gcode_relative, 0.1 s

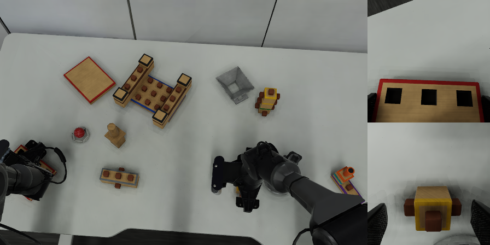R 264 -148 29, -1 -1 -100, 100 -1 -1, 80. L 274 456 16, 36 61 -71, 86 -50 1, 95. Camera 28 -14 943, 40 4 -92, 9 -100 0

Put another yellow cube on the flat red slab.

T1 G91 G1 X-0.2 Y0.1 Z-2.2 A0.0 B0.0 C0.0 S79.4
T2 G91 G1 X0.0 Y0.0 Z0.0 A0.0 B0.0 C0.0 S54.6
